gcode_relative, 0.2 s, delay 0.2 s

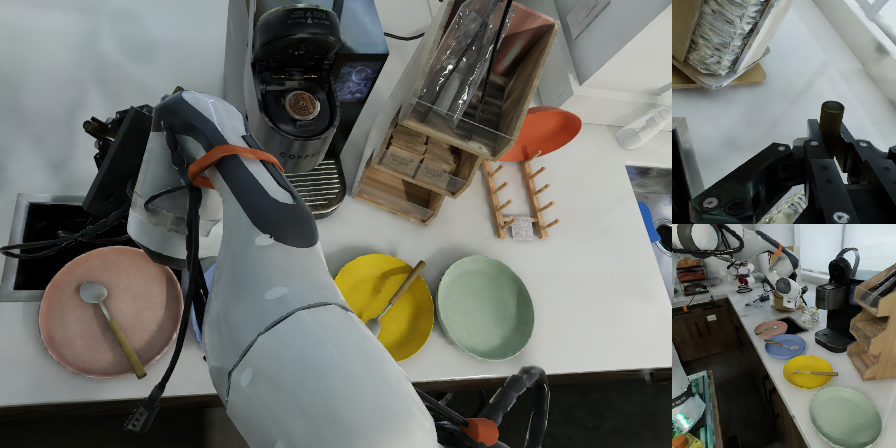R 721 339 192, 64 66 -39, 76 -44 49, 14. Camera 300 201 864, 36 -27 -89, -10 -96 25

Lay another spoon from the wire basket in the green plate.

G91 G1 X-12.9 Y-0.5 Z32.7 A-0.3 B-0.1 C0.0 S0.4
